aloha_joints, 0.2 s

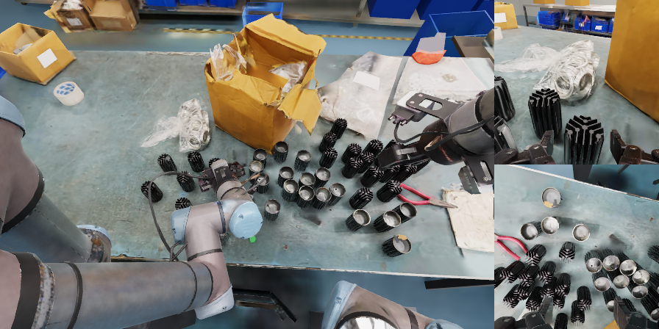R joints 69 -125 121 -99 -82 -32, 344 -299 308, 26 6 -96, -21 98 0, 70. L joints 20 -75 139 -143 -33 77, 453 135 64, 75 38 -55, 45 -89 0, 66. Camera 72 -1 750, 50 4 -87, 5 -100 -2
[0.344, -1.303, 2.420, -2.499, -0.582, 1.350, 0.75, 1.202, -2.187, 2.118, -1.721, -1.426, -0.551, 0.79]

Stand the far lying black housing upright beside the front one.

[0.260, -1.515, 2.367, -2.116, -0.602, 1.204, 0.75, 1.202, -2.187, 2.118, -1.721, -1.426, -0.551, 0.79]
